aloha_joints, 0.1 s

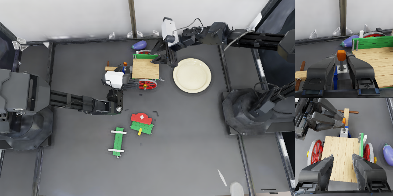R joints -44 3 33 74 35 -101, 222 -71 154, 1 80 -60, 100 0 1, 32. L joints 1 29 23 -87 -73 38, 213 46 109, 96 -18 -20, -19 -98 1, 15. Camera -162 -30 810, 31 -1 -95, -6 -100 -1
[0.018, 0.512, 0.406, -1.517, -1.278, 0.660, 0.24, -0.762, 0.052, 0.573, 1.295, 0.604, -1.770, 0.52]

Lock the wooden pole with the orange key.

[0.059, 0.422, 0.565, -1.296, -1.151, 0.555, 0.00, -0.762, 0.052, 0.573, 1.295, 0.604, -1.770, 0.53]
